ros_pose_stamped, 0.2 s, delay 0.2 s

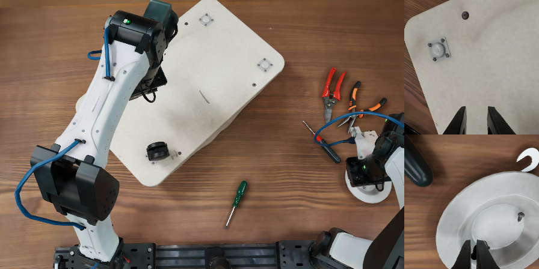R 189 -371 47, 1 -13 -99, 7 -99 13, 5. L 359 177 217, 10 31 -95, 44 -87 -24, 16. Camera 33 26 909, 30 0 -95, -2 -100 -1
right_pose: {position: {x: 0.1888, y: -0.3712, z: 0.0469}, orientation: {x: 0.997, y: 0.035, z: 0.003, w: 0.064}}
right_gripper: {position: 0.0046}
left_pose: {position: {x: 0.3594, y: 0.1774, z: 0.2171}, orientation: {x: -0.963, y: -0.214, z: -0.082, w: 0.144}}
left_gripper: {position: 0.0164}

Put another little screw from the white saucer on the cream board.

right_pose: {position: {x: 0.2542, y: -0.2663, z: 0.0996}, orientation: {x: 0.998, y: -0.016, z: 0.030, w: 0.053}}
right_gripper: {position: 0.0000}
left_pose: {position: {x: 0.3596, y: 0.1773, z: 0.2169}, orientation: {x: -0.962, y: -0.215, z: -0.082, w: 0.144}}
left_gripper: {position: 0.0158}
